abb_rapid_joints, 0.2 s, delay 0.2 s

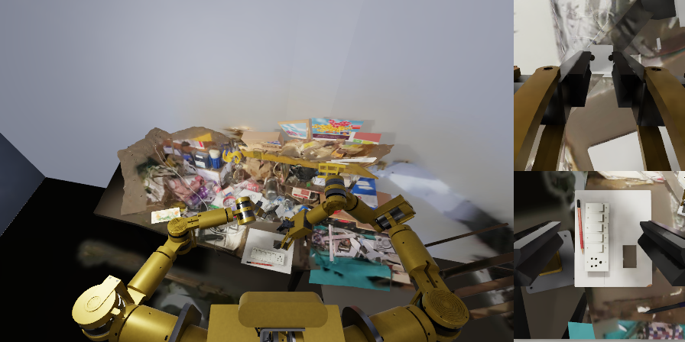R joints -15 73 44 -97 73 105 5, 359 -52 225, 10 43 -90, 98 -21 1, 70. L joints 11 94 2 -50 -64 64 -44, 590 13 37, 37 -23 -90, -53 -85 -1, 19. Camera -103 50 1198, 66 -1 -75, 0 -100 1
T_ROB_R: MoveAbsJ [-15.2,72.7,44.3,-97.3,73.4,105.4,5.0], vmax, fine, tool0;
T_ROB_R: g_MoveTo 70.1;
T_ROB_L: MoveAbsJ [11.0,94.3,2.1,-50.1,-64.1,63.7,-43.8], vmax, fine, tool0;
T_ROB_L: g_MoveTo 19.2;

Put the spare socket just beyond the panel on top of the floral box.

T_ROB_R: MoveAbsJ [-15.5,72.7,44.2,-97.4,73.2,105.2,5.1], vmax, fine, tool0;
T_ROB_R: g_MoveTo 70.5;
T_ROB_L: MoveAbsJ [7.5,94.0,0.2,-51.7,-65.7,67.6,-44.1], vmax, fine, tool0;
T_ROB_L: g_MoveTo 8.9;
